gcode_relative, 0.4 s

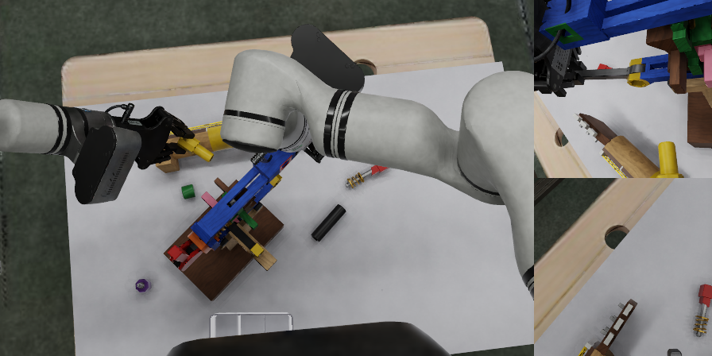R 361 -68 189, 16 -23 -96, -77 -64 2, 10. L 376 113 186, 8 -61 -79, -65 57 -51, 20. Camera 147 14 1018, 19 -2 -98, -11 -99 0

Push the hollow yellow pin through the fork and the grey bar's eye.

T1 G91 G1 X0.7 Y-0.1 Z0.1 A0.0 B0.0 C0.0 S0.0
T2 G91 G1 X9.1 Y-43.8 Z1.7 A-4.7 B-3.8 C-6.5 S0.0
